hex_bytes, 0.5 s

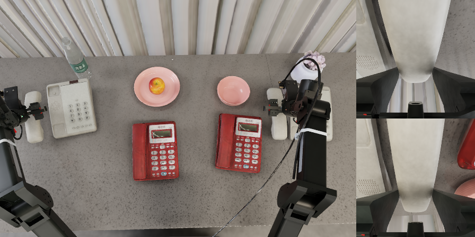R 384 818 393, -2 89 46, -100 -3 2, 52. L -543 818 377, -14 80 58, -97 1 -24, 52. Camera 892, 1 92 39, 100 -1 0

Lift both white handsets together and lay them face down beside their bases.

8B084C93580E8A07FBE008CD84D9137F48967FFDF2
